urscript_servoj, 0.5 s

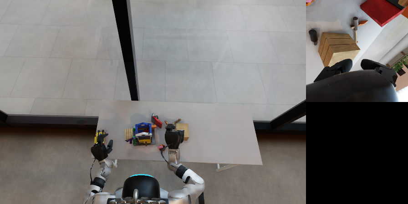R joints -26 -38 60 4 -74 64 -12, 359 -171 119, 68 -32 -66, 72 46 52, 17, tips -20 76 127, -20 98 122, -51 43 53. L joints -1 29 -22 7 16 5 64, 314 201 107, 87 -36 -34, 48 41 77, 40, tips 20 55 128, 17 98 126, 47 33 51. Camera 31 -30 1110, 45 -1 -89, 0 -100 2
servoj([-0.4605, -0.6674, 1.0520, 0.0614, -1.2971, 1.1137, -0.2127]) # right
rq_move(211) # right
set_thumb([-0.020, 0.076, 0.127]) # right
set_index([-0.020, 0.098, 0.122]) # right
set_middle([-0.051, 0.043, 0.053]) # right
servoj([-0.0150, 0.5080, -0.3796, 0.1300, 0.2749, 0.0931, 1.1230]) # left
rq_move(152) # left
set_thumb([0.020, 0.055, 0.128]) # left
set_index([0.017, 0.098, 0.126]) # left
set_middle([0.047, 0.033, 0.051]) # left

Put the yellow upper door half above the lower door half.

rq_move(197) # right
set_index([-0.019, 0.098, 0.122]) # right
servoj([0.0977, 0.3898, -0.1862, -0.1390, 0.0819, 0.3743, 1.1753]) # left
rq_move(136) # left
set_thumb([0.020, 0.056, 0.128]) # left
set_index([0.017, 0.097, 0.125]) # left
